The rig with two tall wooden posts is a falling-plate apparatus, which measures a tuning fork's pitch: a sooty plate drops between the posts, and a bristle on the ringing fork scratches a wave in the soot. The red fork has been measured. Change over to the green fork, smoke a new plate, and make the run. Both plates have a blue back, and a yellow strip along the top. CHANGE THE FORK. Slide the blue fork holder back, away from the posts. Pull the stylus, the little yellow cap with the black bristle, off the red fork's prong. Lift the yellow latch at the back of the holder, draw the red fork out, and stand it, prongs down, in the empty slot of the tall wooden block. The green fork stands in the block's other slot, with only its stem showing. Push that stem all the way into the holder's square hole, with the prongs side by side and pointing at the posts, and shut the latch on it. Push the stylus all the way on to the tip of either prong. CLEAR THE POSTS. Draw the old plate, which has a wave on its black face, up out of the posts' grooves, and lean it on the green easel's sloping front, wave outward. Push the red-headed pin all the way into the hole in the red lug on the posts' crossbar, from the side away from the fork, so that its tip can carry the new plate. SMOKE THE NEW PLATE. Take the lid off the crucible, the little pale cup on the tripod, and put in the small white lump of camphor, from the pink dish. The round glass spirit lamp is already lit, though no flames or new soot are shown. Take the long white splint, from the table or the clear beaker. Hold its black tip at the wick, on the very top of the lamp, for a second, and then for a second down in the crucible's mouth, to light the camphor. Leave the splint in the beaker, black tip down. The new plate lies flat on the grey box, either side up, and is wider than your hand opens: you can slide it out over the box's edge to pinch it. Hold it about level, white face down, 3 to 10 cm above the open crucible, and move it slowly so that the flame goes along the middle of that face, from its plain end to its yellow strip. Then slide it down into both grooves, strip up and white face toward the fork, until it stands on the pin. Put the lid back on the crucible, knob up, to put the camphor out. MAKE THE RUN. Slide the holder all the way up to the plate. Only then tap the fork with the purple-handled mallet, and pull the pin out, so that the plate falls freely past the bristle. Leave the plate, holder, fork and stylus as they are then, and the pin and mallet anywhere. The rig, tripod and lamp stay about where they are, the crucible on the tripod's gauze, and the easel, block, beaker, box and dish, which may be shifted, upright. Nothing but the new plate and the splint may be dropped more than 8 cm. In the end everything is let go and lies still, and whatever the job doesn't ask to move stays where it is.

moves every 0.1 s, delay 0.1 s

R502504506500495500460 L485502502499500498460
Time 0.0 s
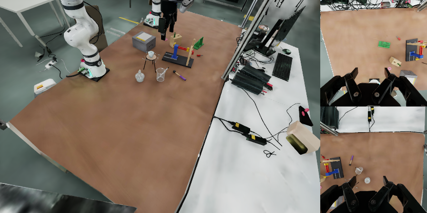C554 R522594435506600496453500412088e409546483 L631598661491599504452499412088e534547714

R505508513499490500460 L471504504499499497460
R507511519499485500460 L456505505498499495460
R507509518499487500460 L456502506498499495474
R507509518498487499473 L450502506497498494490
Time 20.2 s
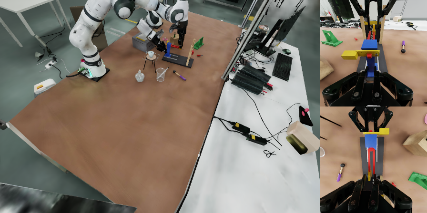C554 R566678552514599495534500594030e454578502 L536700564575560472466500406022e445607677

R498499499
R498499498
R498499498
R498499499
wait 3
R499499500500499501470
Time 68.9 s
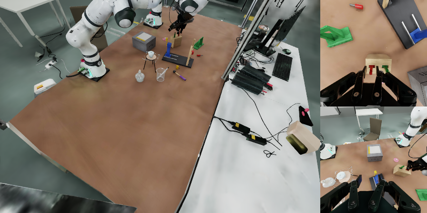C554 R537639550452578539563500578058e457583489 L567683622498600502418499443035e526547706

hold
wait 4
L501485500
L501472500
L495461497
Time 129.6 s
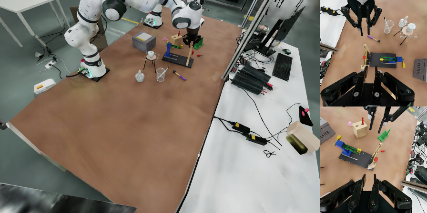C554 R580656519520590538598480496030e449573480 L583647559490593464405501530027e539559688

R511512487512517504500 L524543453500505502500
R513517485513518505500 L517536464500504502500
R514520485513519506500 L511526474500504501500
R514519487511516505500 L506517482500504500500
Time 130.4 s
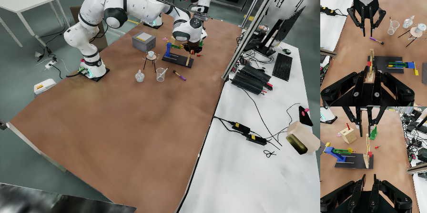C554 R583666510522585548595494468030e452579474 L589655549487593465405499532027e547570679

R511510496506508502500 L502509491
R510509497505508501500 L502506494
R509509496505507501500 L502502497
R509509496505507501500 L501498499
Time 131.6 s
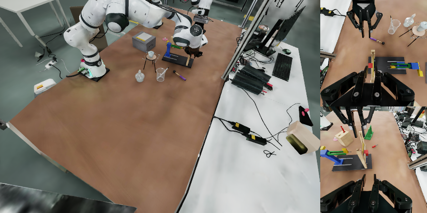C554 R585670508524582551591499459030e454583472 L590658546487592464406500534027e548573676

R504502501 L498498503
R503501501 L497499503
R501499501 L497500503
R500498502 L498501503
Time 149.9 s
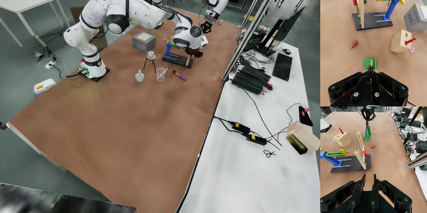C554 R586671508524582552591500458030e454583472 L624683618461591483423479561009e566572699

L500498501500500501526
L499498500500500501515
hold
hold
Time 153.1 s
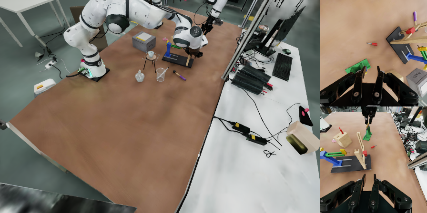C554 R586671508524582552591500458030e454583472 L622675600474596488418471450042e558572687

L507523477510472496500
L507523477509472496500
L507523477509472495500
L507523478509472495500
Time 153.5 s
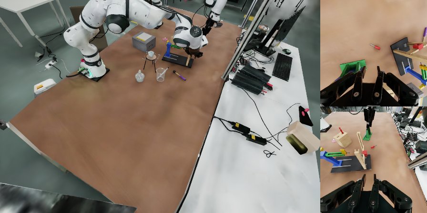C554 R586671508524582552591500458030e454583472 L621679594478597490438478424042e556574682

L506523478509472495500
L506524477508472495500
L507524477508472495500
L507525477508472495500
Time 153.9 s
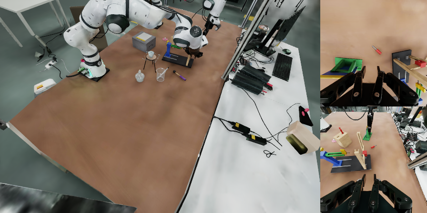C554 R586671508524582552591500458030e454583472 L620682590481598492458485410042e555577678

L507526477507472495500
L507526477507472494500
L507528477507472494500
L506528476507472494500
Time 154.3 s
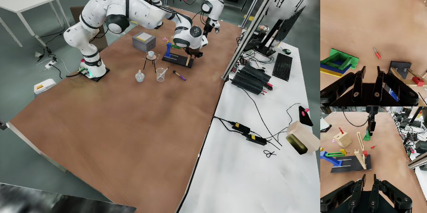C554 R586671508524582552591500458030e454583472 L619687584485599495488493401042e553582673

L506529477506473494500
L507529478505476494500
L507527481504480494500
L508524484503483495500
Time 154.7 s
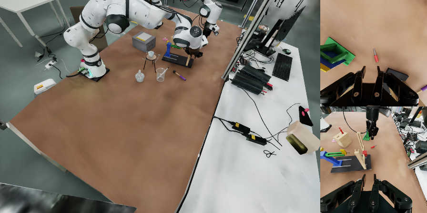C554 R586671508524582552591500458030e454583472 L618692580489599497509498400042e552585669

L508521486502486495500
L508519487502488495500
L507518488502489496500
L506518488502489496500
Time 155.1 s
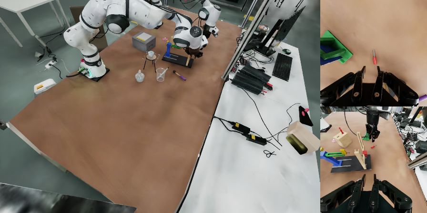C554 R586671508524582552591500458030e454583472 L619695578491600498522500402042e552589666

L505519488502489496500
L505517489501492496500
L505514491501494496500
L506512492500496497500
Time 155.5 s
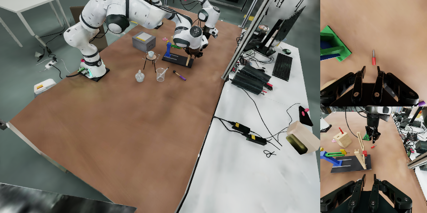C554 R586671508524582552591500458030e454583472 L618697577492600498528501404042e551590665

L506510493500497497500
L507510494500497497500
L506510494500498497500
L505510494
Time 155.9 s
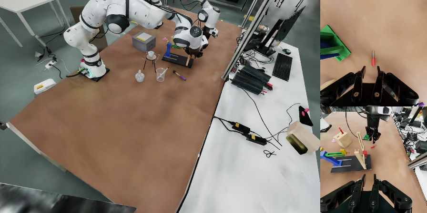C554 R586671508524582552591500458030e454583472 L619698576493600498529500404042e551591665

L503508495
L502504497
hold
L501498501
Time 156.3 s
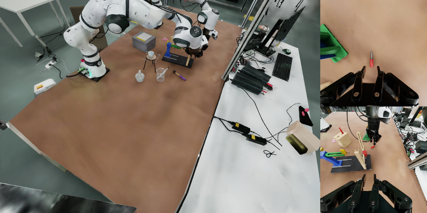C554 R586671508524582552591500458030e454583472 L620700574495600498530500405042e551594664

L500497502
L500498502
L499498502
L498499502
L498499502
L498499502
L498499502
L498499502
L498509503
L497517503500502501500
L497523503
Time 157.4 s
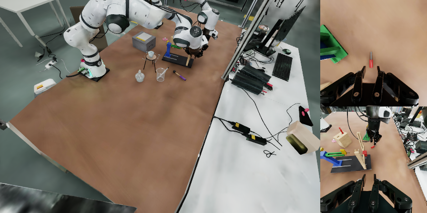C554 R586671508524582552591500458030e454583472 L620701575495600499530500405042e551594663

L498524502
L499523500499503500500
L499521499499503500500
L500518498499503500500
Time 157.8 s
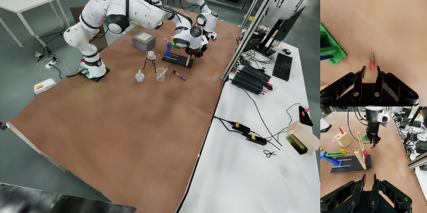C554 R586671508524582552591500458030e454583472 L619706576495600499530501405042e552596663

L500516498499503500500
L500515498499503500500
L501512497499503500500
L501512497499503500500
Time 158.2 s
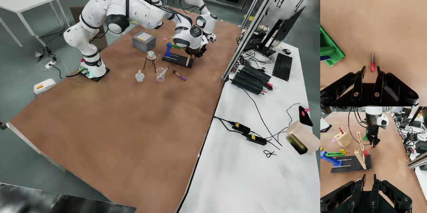C554 R586671508524582552591500458030e454583472 L619709576494600500530501405042e552597662

L501512497498503500500
L502510496498503500500
L502509496498503500500
L502507497
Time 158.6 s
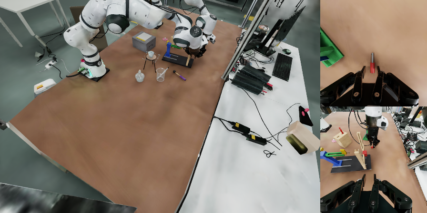C554 R586671508524582552591500458030e454583472 L619711576495600500529501404042e552598662

L502506497
L502506497
L502506497
L501505498
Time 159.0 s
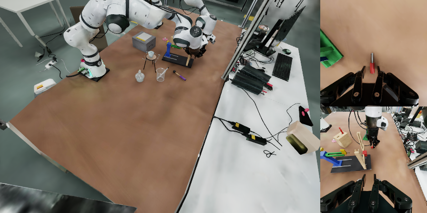C554 R586671508524582552591500458030e454583472 L619711576495600499528501404042e552598662

L501504498
L501502499
hold
L501499499
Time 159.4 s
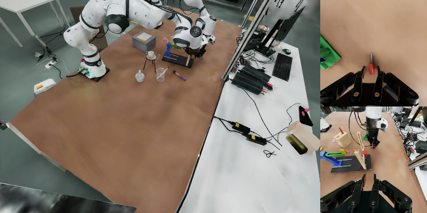C554 R586670508524582552591500458030e454583472 L619712576494600498527500404042e553599662

L501498499
L500499498
L500499499
hold
hold
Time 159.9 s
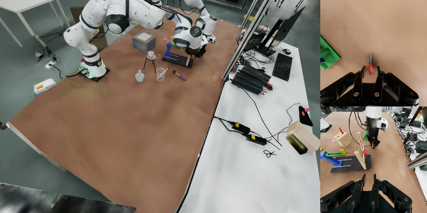C554 R586670508524582552591500458030e454583472 L619712575495600498527499404042e553599662

hold
L500500501501499500460
L500500501501499500460
L500500501501499500460
L500500501501499500474
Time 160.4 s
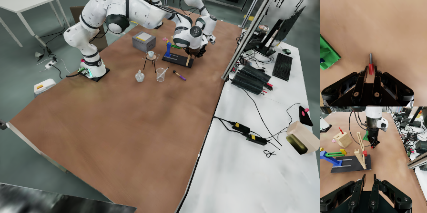C554 R586671508524582552591500458030e454583472 L619712575495600498527499404015e553599662

L500500501501499500484
L500500501501499500484
L500500501501499500484
hold
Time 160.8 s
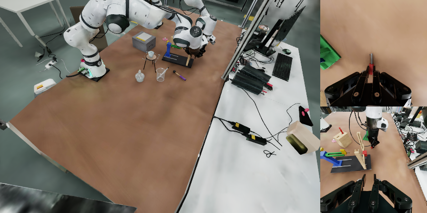C554 R586670508524582552591500458030e454583472 L619712575494600498527500404015e553599662

hold
hold
hold
L501487500
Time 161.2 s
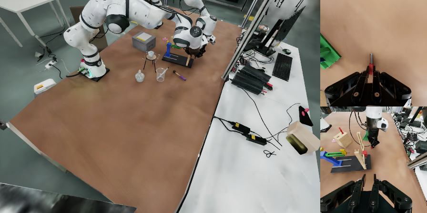C554 R586670508524582552591500458030e454583472 L619712575494600499528500404015e553599662

L500474499499499500490
L499471496497493502490
L497471495495487504490
L494476494493481506490
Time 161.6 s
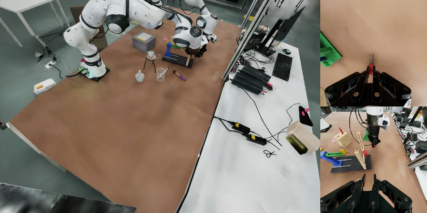C554 R586670508524582552591500458030e454583472 L621707573495600496535498406015e553598663

L491481492491478509490
L490486491490476510490
L489488490489475511490
L489488490489475512490
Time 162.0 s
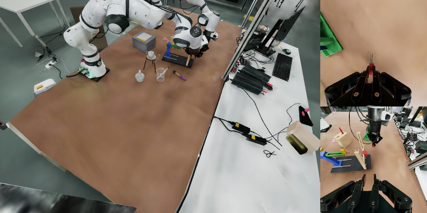C554 R586670508524582552591500458030e454583472 L621704570490599489554496416015e554597664

L488487490489475512490
L487485490490476513490
L487484490490476513490
L487483490490476513490
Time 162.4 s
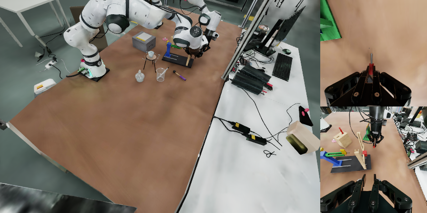C554 R586670508524582552591500458030e454583472 L620702566484596477575497434015e556597665

L488483490490475514490
L488484491491475515490
L488484491492476515490
L489484491492476516490
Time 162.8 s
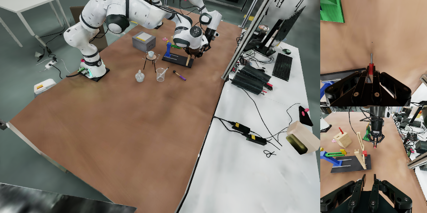C554 R586670508524582552591500458030e454583472 L619700563479592467587503452015e557596667

L489484490492476516490
L489484491492477517490
L490484491492477517490
L491484491493477517490
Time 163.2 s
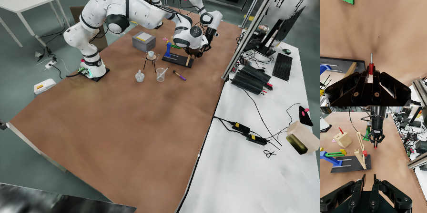C554 R586670508524582552591500458030e454583472 L618698559474586457595515472015e558596668

L491484491494477518490
L491484491494478518490
L491484490494478519490
L492485490494479519490
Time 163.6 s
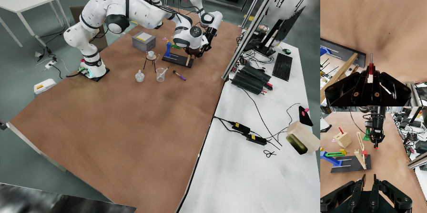C554 R586670508524582552591500458030e454583472 L617695556469579447595531491015e560596669

L492486490495479520490
L493487490495479521490
L493488489495479521490
L493489489495480522490
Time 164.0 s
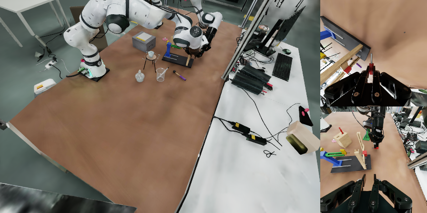C554 R586670508524582552591500458030e454583472 L616692552466570438586551510015e562596671

L494490488495481522490
L494490488496482523490
L495490488496482524490
L495489487496483524490
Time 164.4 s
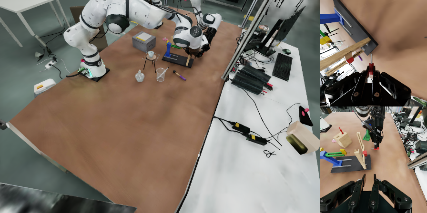C554 R586670508524582552591500458030e454583472 L615690549463562431572566521015e563597672

L496488486496483524490
L497487485496484525490
L497487484495484525490
L498487483495485526490
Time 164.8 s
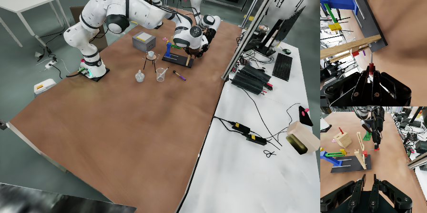C554 R586670508524582552591500458030e454583472 L614688546461553425551581530015e565599673

L499487483495486526490
L499487483496487526490
L500487483496487525490
L498488483496489520490
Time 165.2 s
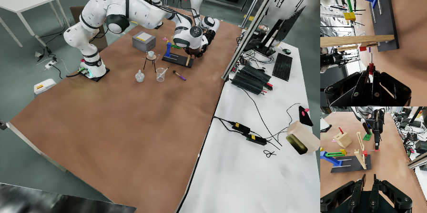C554 R586670508524582552591500458030e454583472 L613686542459541419524591534015e567603673

L497490483496492514490
L496491485497494510490
L496492485497495507490
L496492486497496505490
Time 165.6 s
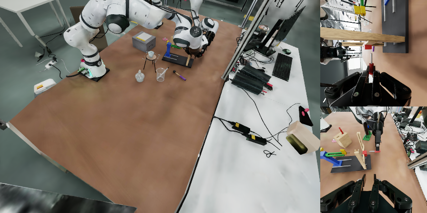C554 R586670508524582552591500458030e454583472 L611685540458537417515593534015e567605673

L496494486497497503490
L495495486497497503490
L496496488498497502490
L497496489498497502490
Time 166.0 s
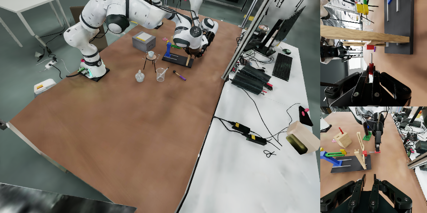C554 R586670508524582552591500458030e454583472 L610685538458536417514593533015e567606673

L499496491498496502490
L500496492498496502490
L500496492498496502490
L500496492498496502490
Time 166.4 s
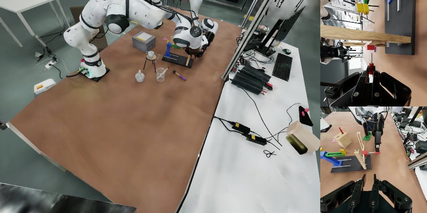C554 R586670508524582552591500458030e454583472 L610684538458535416513594533015e567606672

L500498493499497501490
L500499495
L500500498
hold
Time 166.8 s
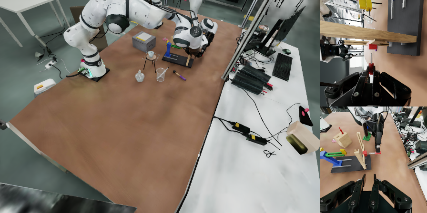C554 R586670508524582552591500458030e454583472 L610684536460534415511594532015e567606672

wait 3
L498500503
L496501506
L496501506
L495501506
